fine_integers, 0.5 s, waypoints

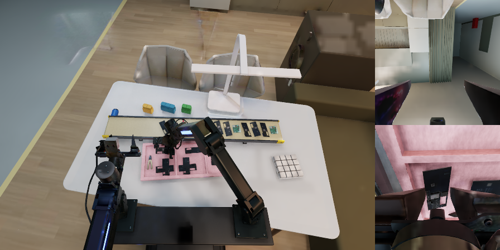R 363 122 18, -2 41 -91, -100 -7 -1, 36. L 247 263 356, 100 3 -4, -3 100 -1, 84. Camera -151 -13 1073, 55 2 -84, 4 -100 0
36341,12153,1784,-20578,19183,4386,3567,24718,26269,35571,-329,16143,207,8400

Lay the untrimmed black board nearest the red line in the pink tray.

36339,12340,1895,-20580,19126,4504,4624,25641,24735,36257,881,17333,242,5244
